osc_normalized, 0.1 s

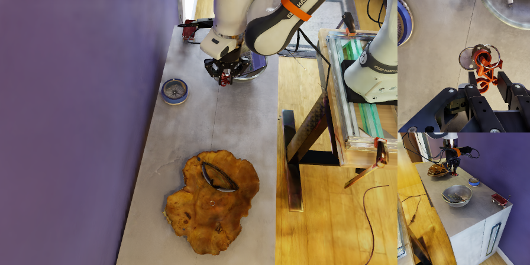R 486 87 143, -3 6 -100, -99 -14 2, 31. Camera 531 664 899, 3 -45 -89, -100 -8 0

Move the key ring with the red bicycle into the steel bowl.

[-0.002, -0.090, 0.002, 0.006, 0.005, 0.014, 1.00]
